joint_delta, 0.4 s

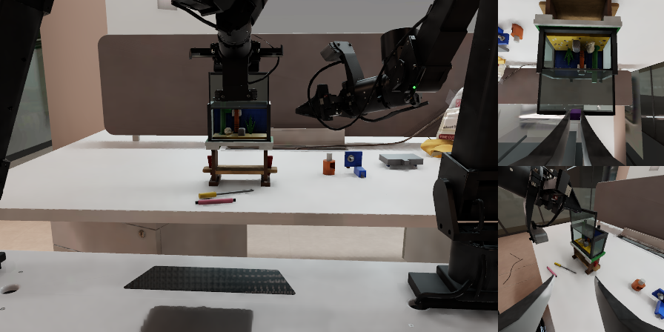R joints 6 80 36 23 -49 -13, 348 -135 176, 52 82 -25, 83 -55 -6, 59. L joints -46 109 98 -28 -44 152, 435 7 240, 87 4 -49, -4 100 0, 14. Camera -474 -85 264, 97 8 -23, 8 -100 0

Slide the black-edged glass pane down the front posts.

R500500500500500500501 L501501481519501499486
